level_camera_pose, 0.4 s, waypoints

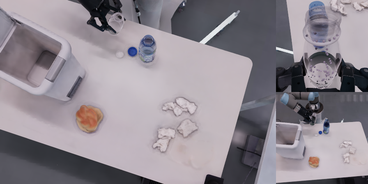R -75 914 380, 60 69 -40, -55 0 -83, 52. Camera 1116, 0 99 15, 100 0 0
R481728345560569460445500417052

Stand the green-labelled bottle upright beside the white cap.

R470751340576550458451500413012
